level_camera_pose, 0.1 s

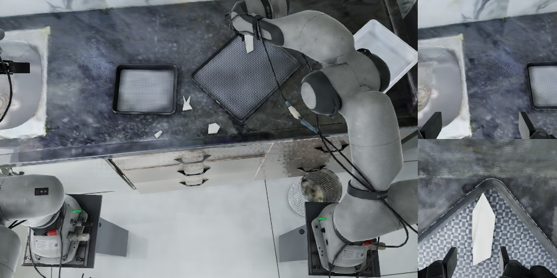R 171 1270 840, 1 100 -1, 100 -1 10, 53. L -525 920 513, 3 87 49, 100 0 -5, 89. Camera 1326, 1 95 32, 100 -1 0
R543817460501600499600499510053 L369730378503587549600500495089

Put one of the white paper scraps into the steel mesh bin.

R543822463500600500599500511053
